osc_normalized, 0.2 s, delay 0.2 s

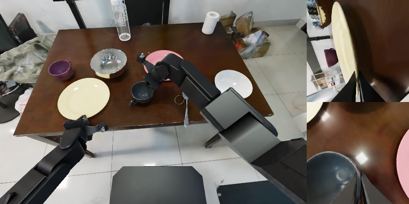R 593 51 57, 19 46 -87, 82 -56 -12, 8. L 447 317 21, 87 20 -46, -45 -10 -89, 4. Base. Camera 218 26 548, 50 0 -87, 0 -100 0

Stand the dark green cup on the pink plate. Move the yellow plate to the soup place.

[-0.007, -0.005, 0.012, -0.007, 0.019, -0.002, 1.00, 0.000, 0.002, 0.030, 0.002, -0.023, 0.001, 1.00, 0.000, 0.000, 0.000]
